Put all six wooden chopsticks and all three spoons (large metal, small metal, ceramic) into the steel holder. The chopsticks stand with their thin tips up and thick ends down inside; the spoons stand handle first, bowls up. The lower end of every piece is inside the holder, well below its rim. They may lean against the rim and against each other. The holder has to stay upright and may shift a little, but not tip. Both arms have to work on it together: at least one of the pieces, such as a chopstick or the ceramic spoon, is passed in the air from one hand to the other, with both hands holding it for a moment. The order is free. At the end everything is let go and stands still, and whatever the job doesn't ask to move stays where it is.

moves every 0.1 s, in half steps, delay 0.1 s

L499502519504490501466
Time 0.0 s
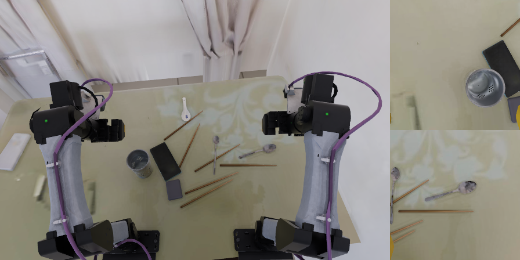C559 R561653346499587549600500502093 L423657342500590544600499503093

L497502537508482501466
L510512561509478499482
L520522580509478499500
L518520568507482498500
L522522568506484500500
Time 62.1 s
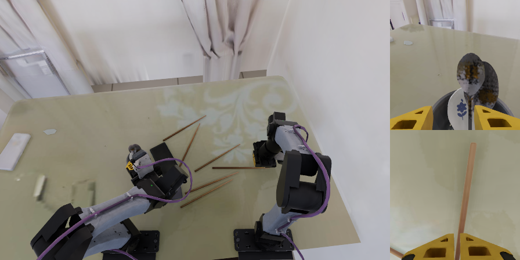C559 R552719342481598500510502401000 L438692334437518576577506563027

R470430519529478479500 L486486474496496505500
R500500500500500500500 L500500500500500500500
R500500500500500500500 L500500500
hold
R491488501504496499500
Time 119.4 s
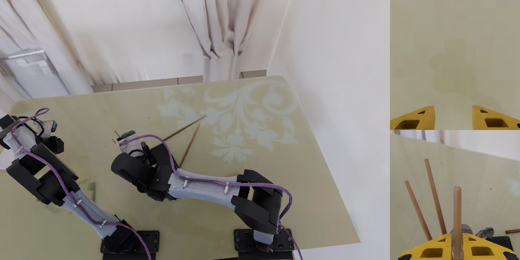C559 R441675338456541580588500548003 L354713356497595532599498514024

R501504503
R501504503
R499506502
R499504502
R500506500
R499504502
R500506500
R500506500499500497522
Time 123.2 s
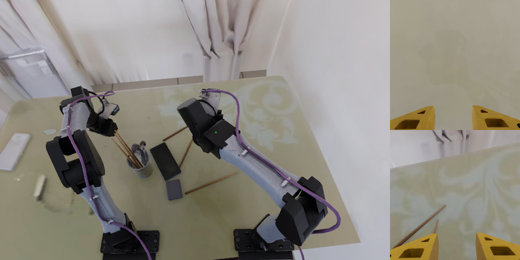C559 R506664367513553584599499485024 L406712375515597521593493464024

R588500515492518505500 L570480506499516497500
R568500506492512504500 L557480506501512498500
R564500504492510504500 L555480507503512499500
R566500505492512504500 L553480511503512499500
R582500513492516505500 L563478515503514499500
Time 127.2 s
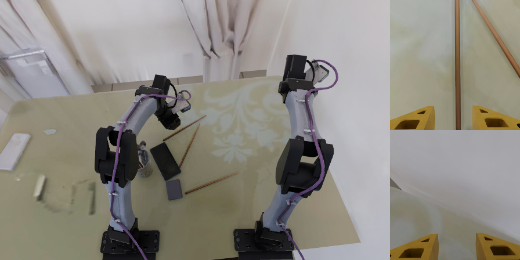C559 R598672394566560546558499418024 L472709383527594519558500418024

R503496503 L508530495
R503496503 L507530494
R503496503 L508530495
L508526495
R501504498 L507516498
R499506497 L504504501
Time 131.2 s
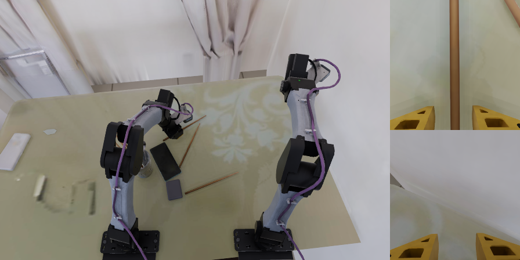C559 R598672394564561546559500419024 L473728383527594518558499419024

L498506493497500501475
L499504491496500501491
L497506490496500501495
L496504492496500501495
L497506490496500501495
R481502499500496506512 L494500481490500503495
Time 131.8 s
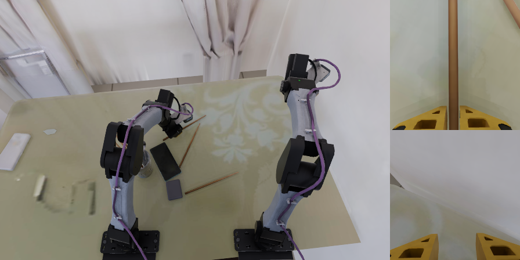C559 R598672394564561546559500419024 L473728384528594519558499419005

R462504499502492513512 L492494469486500503495
R433500497501486522506 L495480468484502503495
R408496494502480529500 L495468466484502503495
R409490492501480526500 L497466467485502501495
R400478487506478525500 L499450478490504498495
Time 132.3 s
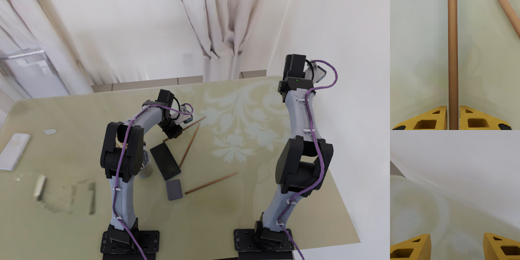C559 R593673394558565549562504422035 L474728381528595515558496418005

R399472484506478525500 L501434492498504495495
R391472483506476525500 L504420499502506490495
R409478486503480522500 L503422510506504489495
R410478484503480522500 L505406521514504484495
R408478483503478522500 L504392529521504478495
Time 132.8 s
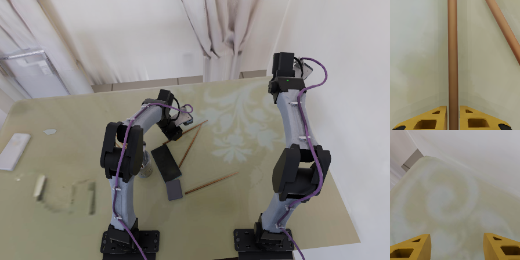C559 R578669394545568558570514430035 L475727377531595507555488417005

R394470482504476523500 L501376537525504473495
R409470481506478519500 L499378538525502477495
R409470481506478519500 L498370540528502476495
R409470481505478521500 L497368537530502477495
R398468482504476523500 L491362535529502474495
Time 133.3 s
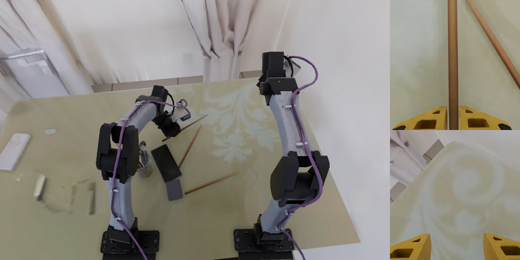C559 R564665394533568565576523439035 L474720379541591509552484416005

R413474483503480520500 L492374533529502479495
R411468480505478521500 L491370531529502479495
R409458481507478522500 L490370526530502477495
R394452480509474522500 L488362527530502475495
R411456482508478520500 L488372527529500479495
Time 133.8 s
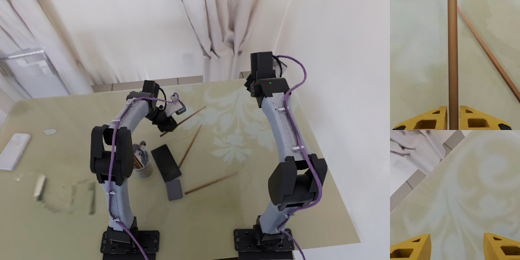C559 R550663394520568570580531448035 L473711381551585513551483415005

R413450483510478521500 L487370525531500479495
R413444483511478521500 L487370519532500478495
R398436482513476524500 L485364518532502476495
R410436484513478522500 L486376516530500481495
R410430484515478523500 L484378513528502481495
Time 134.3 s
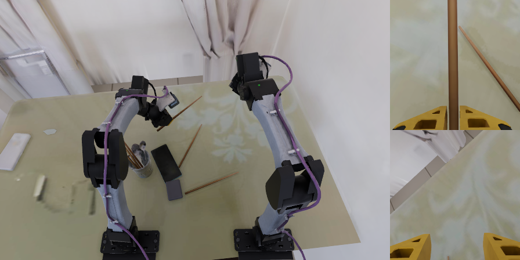C559 R535661392506568573583538458035 L469702383560578519550483415005

R410430484515476523500 L485374512529502479495
R395424485518474526500 L481366512532502478495
R409426488517476523500 L483372511530500481495
R409424488518476526500 L481368510532500482495
R408420490520476527500 L481370506532500482495
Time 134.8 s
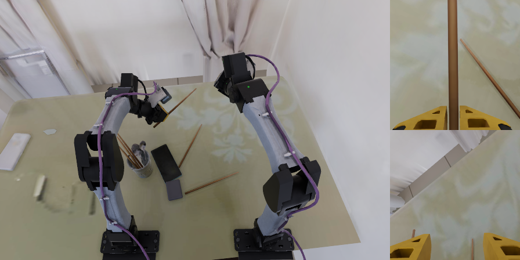C559 R521658391492566575584545468035 L466694384567571523549482415005

R393416489520472527500 L475366506535500481495
R410422490519476524500 L479378505531500484495
R409424492519476524500 L478378503531500486495
R405434493517476523500 L478378503531500486495
R391434490516472525500 L470374502533498486495
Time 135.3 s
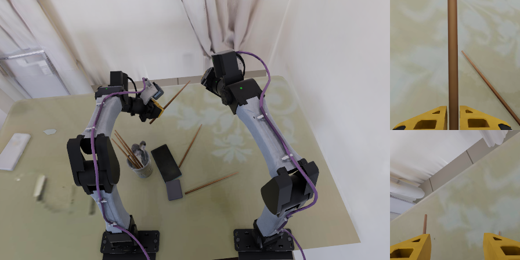C559 R509651389479561577582553480035 L462687385572563528549482415005

R379436492516470525500 L468372499535496487495
R379444494514470524500 L469372497535496487495
R384456498511472523500 L474376497532498488495
R411466499508478520500 L482394496529500491495
R419468500508480518500 L484402496526500493495
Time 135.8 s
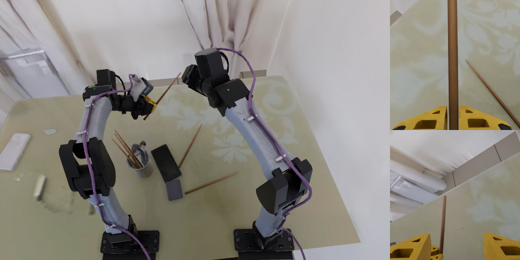C559 R492645387464553577579561495035 L456679385575556535551484415005

R423466500508480518500 L487402495525500494495
R421464501508480518500 L485400494527500495495
R422466499508480518500 L485400494527500495495
R430470498507482515500 L488400493527500495495
R440474501508486514500 L489402494527500497495
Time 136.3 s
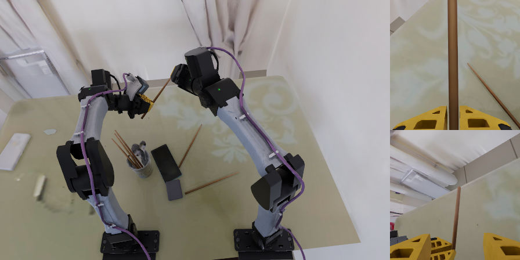C559 R483644387457550575576564501035 L454677385577553536551484415005

R445476503506486513500 L491402495527500497495
R449478505506488513500 L489404494526500499495
R450480507504488512500 L489404494526498499495
R449480505505488510500 L489404494526498499495
R450480503505488510500 L489406494526498499495
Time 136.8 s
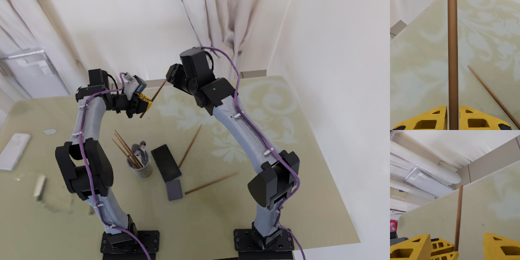C559 R479645389455549574576565503035 L453676385578551537551484415005

R456480499505488510500 L492410493524500498495
R462478499505490510500 L494414493523500500495
R465476498505490510500 L494414493523500500495
R465476498505490510500 L496416494523500500495
R465476498505490510500 L496414494523500500495
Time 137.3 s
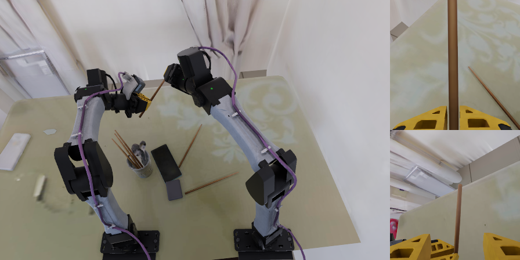C559 R478645389454549574576565503035 L452674385578550538551485415005

R465476498505490510500 L496424494521500501495
R471480498503490510500 L498446493515500501495
R482488498502494507500 L499480496
R492494499 L500506500
L499516504
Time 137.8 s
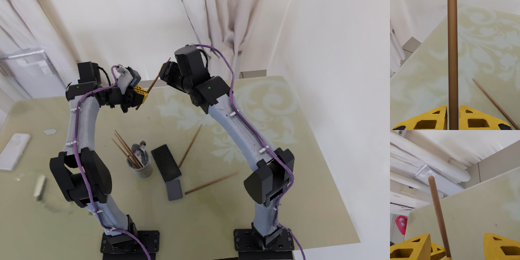C559 R474642389449546573572569507035 L452662384578546544551495414005

L499514504
L499514504
L498514506
L498514506
L499514504
L499512504
L499514504
L499512504
L499510504
L499506502
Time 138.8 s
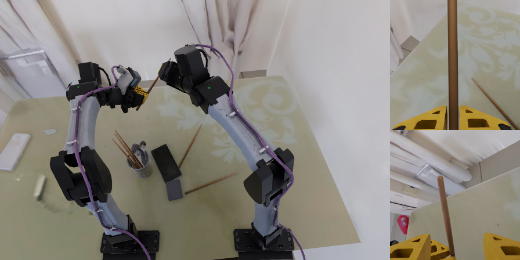C559 R473642389449545573572569508035 L452663384578546543551493414005

hold
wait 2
R491504507
R482508515499502497500
R475512523
R478518524
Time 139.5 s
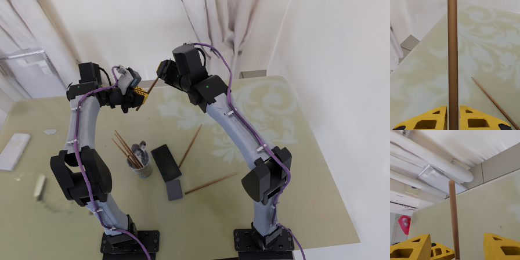C559 R471641391448544573571570509035 L452664384578546543551493414005

R488524521495502496500
R496522518495502496500
R500520513495504496500
R500518511495504496500
R500520511495502496500
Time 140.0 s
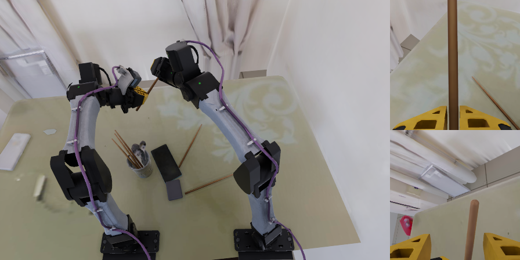C559 R466643395447543573570570510035 L452664384577547543551493414005

R500524511496502494500
R500526513496502494500
R503522510496502494500
R505516504495502496500
R508512501495502496500
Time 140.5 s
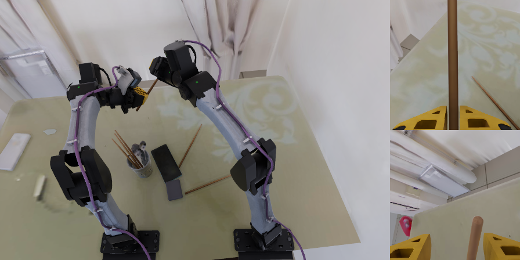C559 R465644397447543573571570510035 L452664384577547543551493415005

R509510499497502497465
R509512499495502496465
R507512498497502497486
R501502496
R501504496
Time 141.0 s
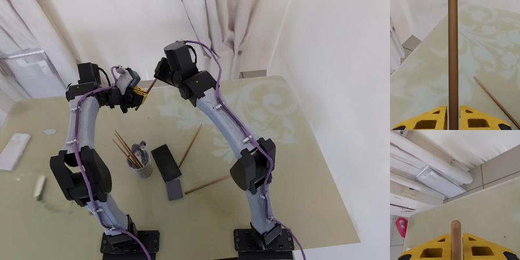C559 R466646398449545573572568509003 L451664385577546544552494415005

R501504496
R501504496
R501504496
R501502496
hold
L501496498
R501498496 L503496499
R501496496 L503494499
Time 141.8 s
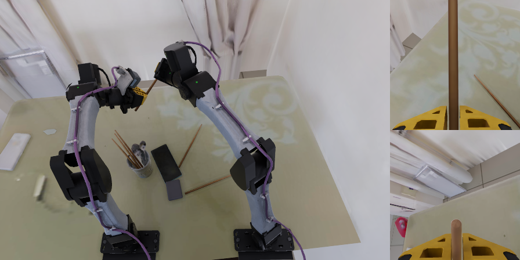C559 R466647398449545573572569508003 L451665384576547544552494415005

R501494496 L503494499
R503494497 L503494499
R501494496 L503494499
R501494496 L503494499
R501494496 L503494499
R503494497 L503494499
R503494497 L503494499501502496522
R501496496 L503494499501502496522
R501496498 L502496501501500498516
R503498499
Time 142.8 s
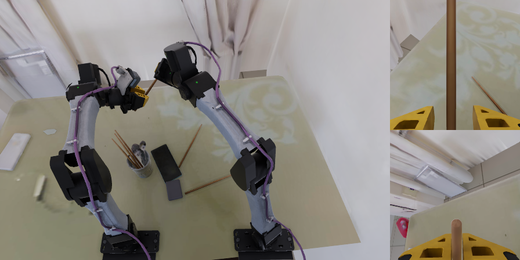C559 R466646397449545573571570507003 L451664384578546543552492415025

L497502503
L497502503
L495502479497506501500
L492502457492510499500
L478492443489510500500
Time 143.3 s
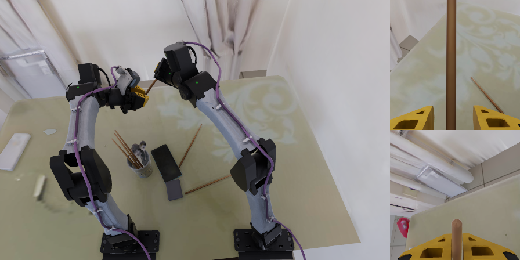C559 R466646397448545573571570507003 L452664383578546542551491414025

L463478439488508498500
R509506499503500486497 L437474451487496500500
R517514495507498475497 L425482462485488499500
R520514492506500472497 L433500473483486500500
R523512483508498467497 L430508483483480500500
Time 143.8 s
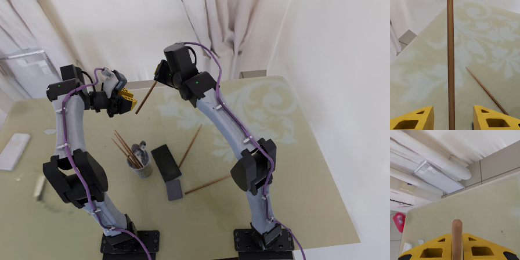C559 R466647396448547571574566510003 L441659376577548542553489416025

R526512475510498461497 L423514489482476502500
R526510471510496461497 L419516494482474504500
R525512460510496457497 L409518492479470505500
R527512455508496454497 L408520490477468504500
R527516456507496458497 L418524487475470504500
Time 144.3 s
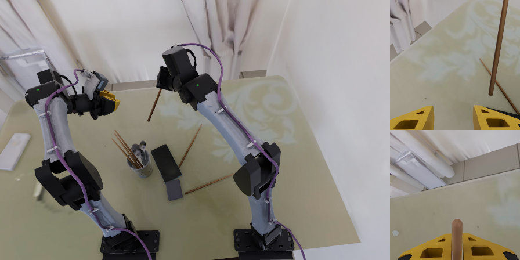C559 R468648390455553571585549517003 L427659375569550551565486426025

R525512443506496455497 L416526484476470502500
R525512431505496453497 L414526484476468502500
R522510429503498456497 L419526483476470502500
R513504424506496462497 L417526482478470503500
R510500425506498466497 L419524483478472503500
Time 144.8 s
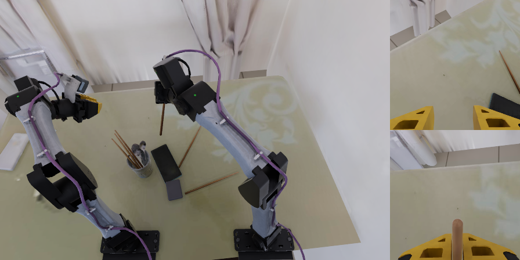C559 R469647376462560570592528526003 L411661373558555559578481441025

R505498427507500469497 L420524481478472501500
R489494432511498476497 L420524481478472501500
R478494437514498480497 L423526478478472501500
R468494441514498484497 L425524479480474501500
R478496462511502487497 L443522481483480500500
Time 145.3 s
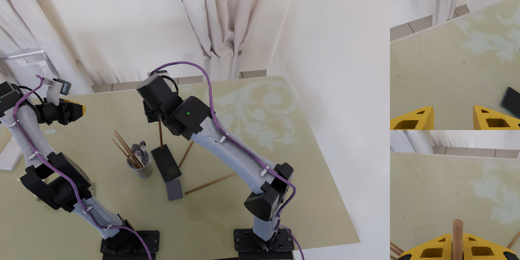C559 R464644359463560571592515535003 L396662371548560564587479456025

R470500472512502490497 L443522481483480500500
R460502477514500492497 L441522481484480498500
R442502472517498494497 L433520480485478501500
R442504479515498495497 L441522481485480499500
R435512491517500495497 L449522481485482499500
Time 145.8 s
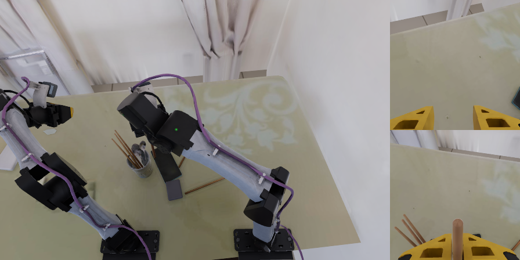C559 R455642348460557571590510543003 L385663369540562567592477467025

R434520506517502495497 L457520484485484499500
R429526512517502495497 L456518486487486502500
R430522511516502497497 L459518485487486500500
R440516512515502499497 L465518485487488500500
R456506516513504500497 L475520487487490500500
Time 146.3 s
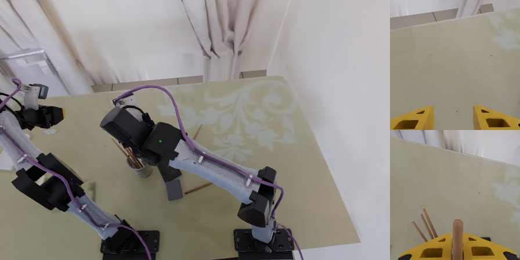C559 R446646344458555572588504548003 L379664368535564569594477474025

R462504516512506502497 L477518487489492500500
R462508516510506502497 L477518487489492500500
R460512515511504500497 L475518487489492500500
R458516515509504499497 L473518488489492500500
R461516513509504499497 L474518488489492500500
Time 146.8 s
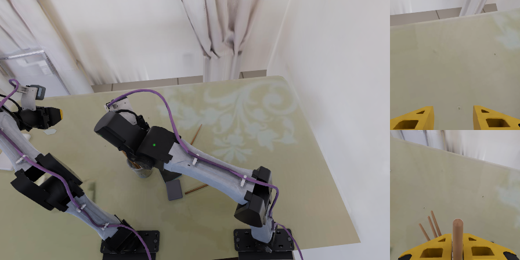C559 R442646343458553573587502549003 L377664367533565569594477477025

R461516513509504499497 L474518488490492498500
R464514512508506501497 L479516488490492498500
R469512516508506501497 L481516489490494498500
R472510518506506500497 L485516488490494498500
R476506519506506502497 L487516489492496499500
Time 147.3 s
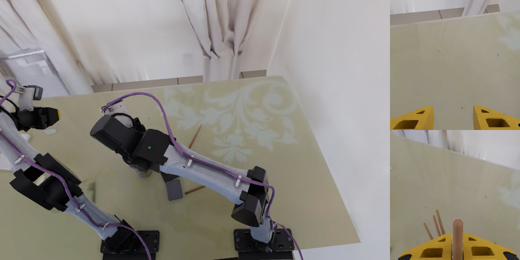C559 R440648342457553573586500550003 L375664367532565569595477479025

R476506519506508502498 L487518489490496498500
R479510518506508500497 L487518489490496498500
R482510515504506499497 L489516490492496499500
R488508509 L494510493494498500500
R494496504 L498504495
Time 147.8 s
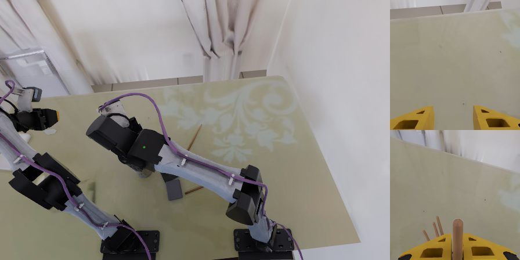C559 R437650344459552575588498548003 L373666366531567568595476481025

R497490501
R500494500
hold
R501504498
R501504498
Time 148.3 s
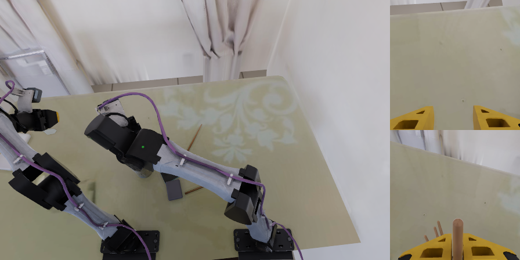C559 R437648345459550576588499548003 L373667366531568567595475482025

R501504498
R501504498
R501504498
R501504498
R501504498
R501504498
R490498503503500510497
R478492507508500520497
R478512507507500522497
R485522505507500522497
R498530499505500517497
R508522495505500515497
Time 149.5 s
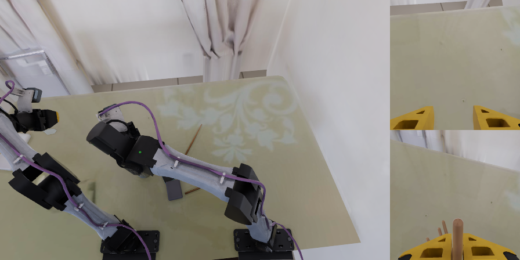C559 R433659346458549576588500548003 L373667366531568567595475482026

R516516491504500512497
R517514489504500512497
R516502491503500510497
R514500492503500510497
R513496494503502510497
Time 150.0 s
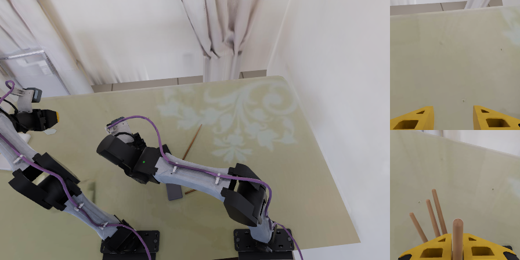C559 R435672344459551576588498548003 L373667366531568567595475482026

R513498494503502510498
R513496494503502510497
R514486497503502510497
R514482497503502510497
R514480497504502508497
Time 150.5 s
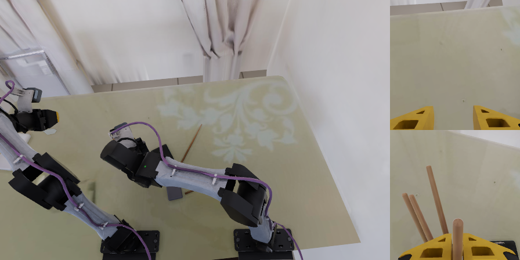C559 R436678343460552575588498548003 L373667366531568567595475482026

R516482497504502508497
R516484497502502505498
R516484497502502505497
R516482497502502505497
R516480497502502505497
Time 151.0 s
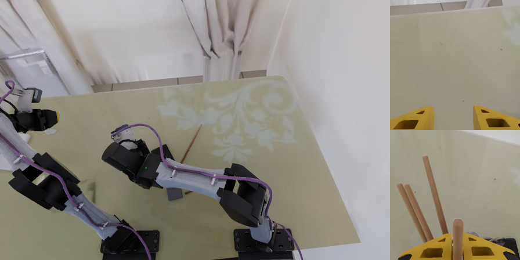C559 R436680343460553575587497548003 L373667366531568567595475482026

R515476499502502507497
R513474498504502508497
R513474498504502508498
R513474498504502508498
R511472500504502508498
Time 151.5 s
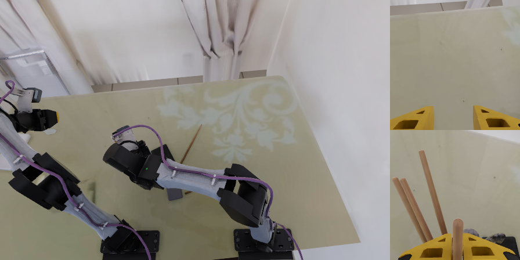C559 R437680343460553575587497548003 L373667366531568567595475482026

R508478501
R504492501
hold
R502508501
R499506502
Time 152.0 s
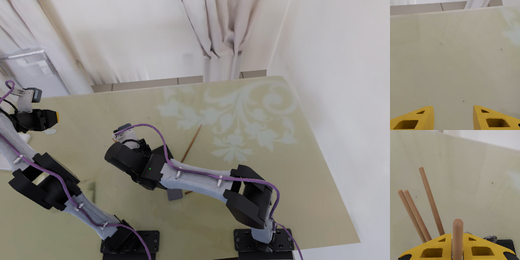C559 R438677343459550576588500548003 L373667366531568567595475482026

R499504502
hold
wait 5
R498502499499500497522
R498502499499500497522
R498502499499500497516
